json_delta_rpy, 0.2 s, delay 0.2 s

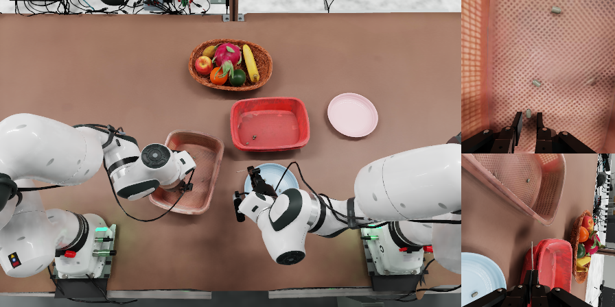R 190 -46 136, 79 21 -58, 56 15 82, 4. L 156 217 20, 0 0 -100, -19 -98 0, 22. Camera -89 23 1049, 35 0 -94, -1 -100 0

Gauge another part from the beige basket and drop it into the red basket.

{"right": {"grip": 0.00}, "left": {"grip": 0.23}}
